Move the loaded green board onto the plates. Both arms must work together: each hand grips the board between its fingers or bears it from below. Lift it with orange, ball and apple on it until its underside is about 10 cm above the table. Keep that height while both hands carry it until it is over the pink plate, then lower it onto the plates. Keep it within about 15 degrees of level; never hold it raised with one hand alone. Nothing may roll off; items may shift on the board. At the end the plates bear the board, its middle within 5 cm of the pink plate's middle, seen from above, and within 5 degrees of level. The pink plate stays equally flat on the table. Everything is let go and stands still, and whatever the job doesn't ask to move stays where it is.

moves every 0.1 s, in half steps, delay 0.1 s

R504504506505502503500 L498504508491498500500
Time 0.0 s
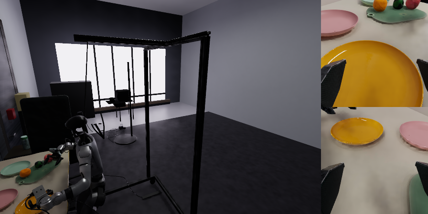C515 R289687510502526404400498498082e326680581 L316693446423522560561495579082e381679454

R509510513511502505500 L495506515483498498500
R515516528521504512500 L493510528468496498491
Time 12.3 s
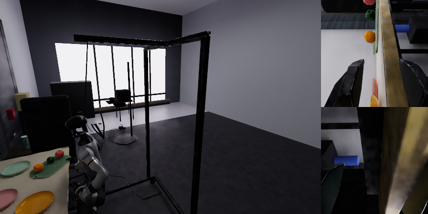C515 R283721572405499469500400502082e351683580 L341711490422499562499600499040e404678471

R533514547504504493500
R531514542502504492500
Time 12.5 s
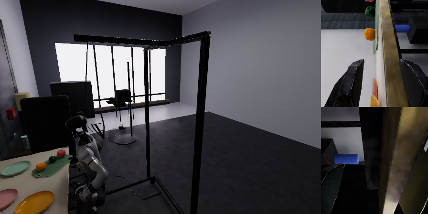C515 R285721575405499469500400502082e351682581 L341711490422499562499600499040e404678471

R522512528502504492500
R515510519504504493500
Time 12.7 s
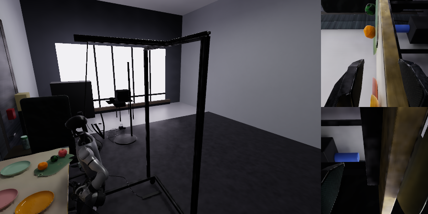C515 R287722576405500470500400502082e351682582 L341711490422499562499600499040e404678471

R512496512503508495500
R509484509503512495500
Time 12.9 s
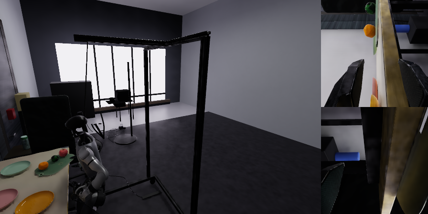C515 R287722576405501470499400501082e353681582 L341711490422499562499600499040e404678471

R505480503501522498495
R496478498498532504495
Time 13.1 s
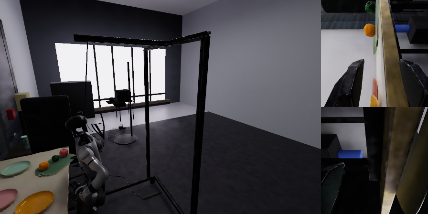C515 R289721576403504474496400501080e357681581 L341711490422499562499600499040e404678471

R493470496499538506479
R496462498501540507481
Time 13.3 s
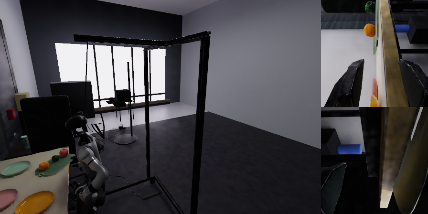C515 R289719575401502488498400503065e363681577 L341711490422499562499600499040e404678471

R497458501502530505470
R496462503502520505479
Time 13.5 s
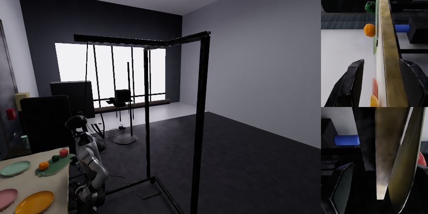C515 R289715574400500497499400503046e366681575 L341711490422499562499600499040e404678471

R496472505502508501469
R498480504502504501478
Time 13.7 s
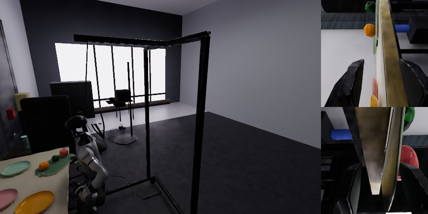C515 R288713574400500499500400503027e367680574 L341711490422499562499600499040e404678471

R500490504502502501469
R502496505502502501479
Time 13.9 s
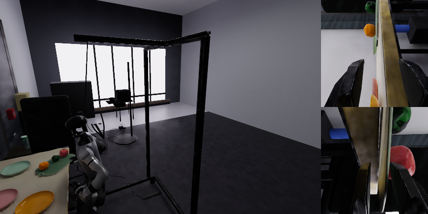C515 R288712574400499499501400503008e368680574 L341711490422499562499600499040e404678471

R502500505501502498492
R502504505
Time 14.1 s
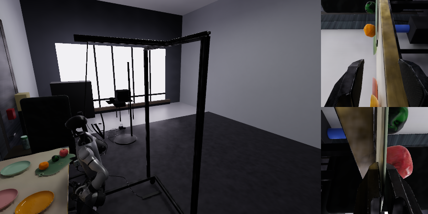C515 R288711574400499499501400503005e368680574 L341711490422499562499600499040e404678471

R502504505
R504504506
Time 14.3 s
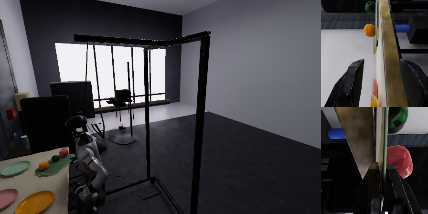C515 R288711574400499499501400503005e368680574 L341711490422499562499600499040e404678471

R504504506
R504504506
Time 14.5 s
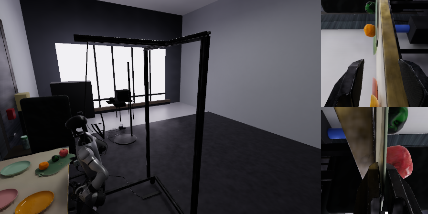C515 R288711574400499499501400503005e368680574 L341711490422499562499600499040e404678471

R503504504
R503502504
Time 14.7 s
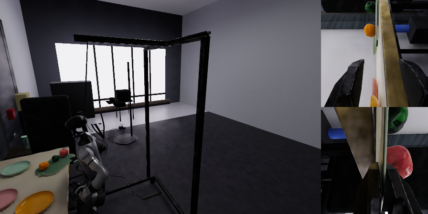C515 R288711575400499499501400503005e368680574 L341711490422499562499600499040e404678471

hold
hold
hold
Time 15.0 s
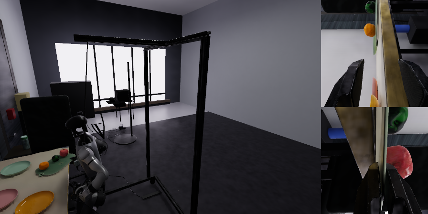C515 R288711575400499499501400503005e368679575 L341711490422499562499600499040e404678471

hold
R506502492500494500496
R512502484500490500496
R519502471500482500496
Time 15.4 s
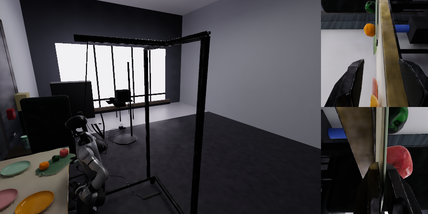C515 R290711575400499498501400502005e368679575 L341711490422499562499600499040e404678471

R522502460500476500496
R524502447500470500496 Le498490481
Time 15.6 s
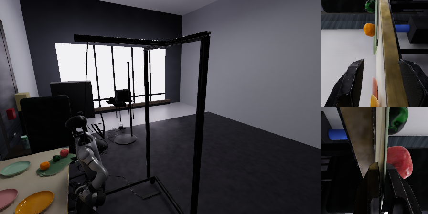C515 R291711572400499492501400501005e369678576 L341711490422500563499600499040e404677470

R526502442498468499496 Le497488479
R528502438498466499496
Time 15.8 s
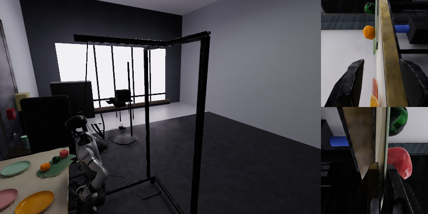C515 R293711569401499487501400501005e369677577 L341711490422500563499600498040e404677469

R530502434498464499496
R531500433497464501496 L492500503
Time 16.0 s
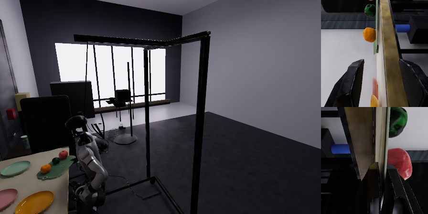C515 R295711566402499478501400501005e369676578 L341711490422499562498600499040e404677469

R533500432497462501496 L486500506
R533500434498462499496 L479498512500500500494
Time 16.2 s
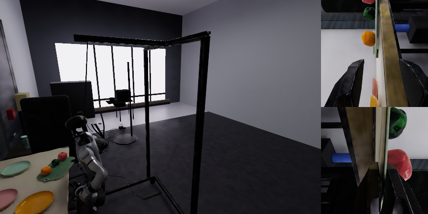C515 R297711560405499469501400501005e369675579 L340711491422500562499600498040e404677469

R533502434498462499496 L477496515500502500494
R531502437498466499496 L477496515500502500494e488504488
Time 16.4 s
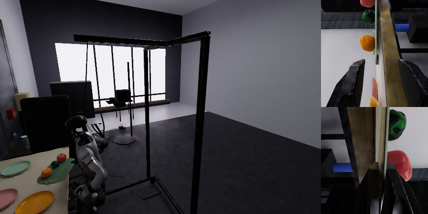C515 R299711556408499460500400501005e369675580 L338711492422500562499600498035e403678469

R528502443498470499496 L481496515e486502487
R520500454498476499496 L488498512
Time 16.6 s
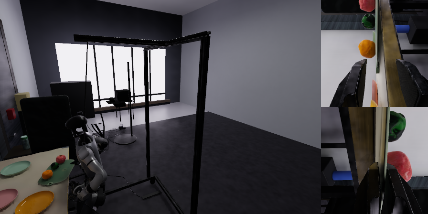C515 R301711552412499453501400501005e368674580 L336711493422500563499600498033e402678468

R518500460498478499496 L488498510
R515500465498480499496 L489498508
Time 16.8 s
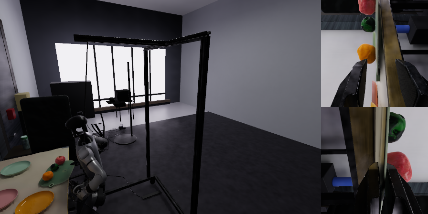C515 R302711550414499449500400501005e368674581 L336711494422501563500600498033e402678468

R515500465498482499496 L489496508
R513500469498484499496 L490496506
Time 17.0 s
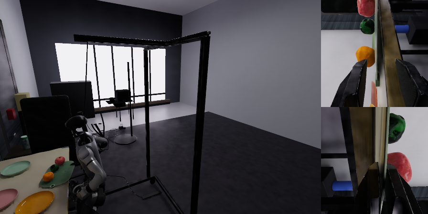C515 R303711547416499445500400501005e368674581 L334711494422501563500600498033e401679468

R510500470498484499496 L492496507502502501495
R510500470497484501496 L492496507502502501495
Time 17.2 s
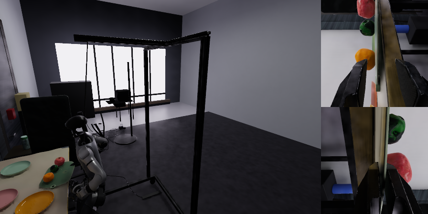C515 R304711546417499444500400501005e367674581 L334711495422501563500600498031e401679468

R511500468497484501496 L492498507
R511500474498488499496 L493498505
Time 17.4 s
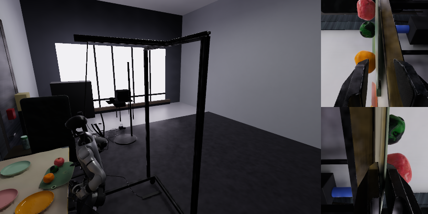C515 R304711544420499441500400501005e367674581 L333711495422501563499600498028e401680468

R509500482498490499496 L496498505502500501491
R507500486498492499496 L499498502500500500491
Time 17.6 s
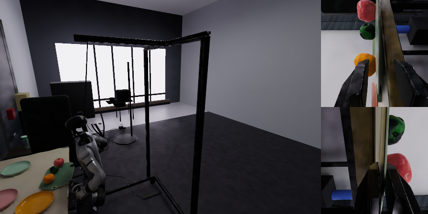C515 R304711544420499440500400501005e367674582 L333711495422500563499600499025e400680468

R506500487498494499496 L499498502500500500495
R506500487498494499496
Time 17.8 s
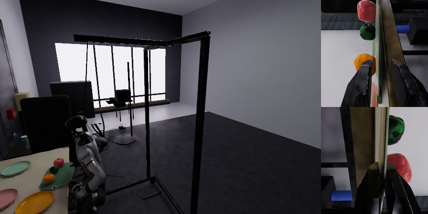C515 R304711544420499440500400501005e367674582 L333711495422500563499600499020e400680468

R506500487498494499496
R505500489
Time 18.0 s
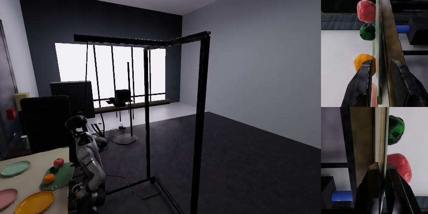C515 R305711543421499439500400501005e367674582 L333711495422500563500600499020e400680468

R502500492 L502500501500500500480
R500500496 L500500500500500500480
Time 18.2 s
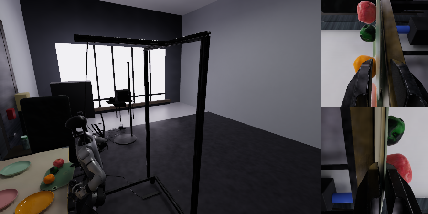C515 R305711542422499438500400502005e366674582 L333711496422500563499600499006e400680468

L500500500500500500491
hold
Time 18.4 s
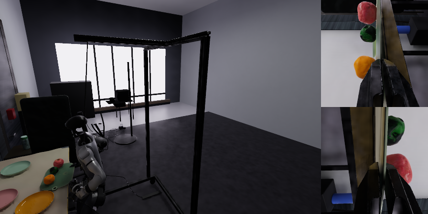C515 R305711542422499438500400502005e366674582 L333711495422500563499600499002e400680468

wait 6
L500500500500500500520
L500500500500500500520
